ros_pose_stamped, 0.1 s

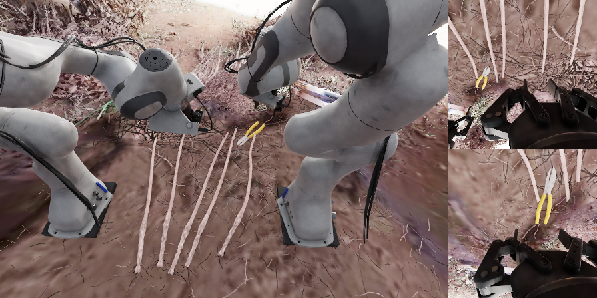R 344 -268 150, 15 -11 -98, 57 82 0, 83. L 202 32 199, 39 -2 -92, 11 99 2, 48. Camera -406 -126 773, 65 3 -76, 3 -100 0
right_pose: {position: {x: 0.3438, y: -0.2680, z: 0.1500}, orientation: {x: 0.296, y: 0.951, z: -0.028, w: 0.089}}
right_gripper: {position: 0.0827}
left_pose: {position: {x: 0.2020, y: 0.0319, z: 0.1995}, orientation: {x: 0.056, y: 0.979, z: 0.000, w: 0.197}}
left_gripper: {position: 0.0475}

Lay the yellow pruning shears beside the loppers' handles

right_pose: {position: {x: 0.3541, y: -0.2513, z: 0.1212}, orientation: {x: 0.321, y: 0.944, z: -0.025, w: 0.073}}
right_gripper: {position: 0.0822}
left_pose: {position: {x: 0.1836, y: -0.0159, z: 0.1777}, orientation: {x: 0.054, y: 0.981, z: -0.011, w: 0.184}}
left_gripper: {position: 0.0474}
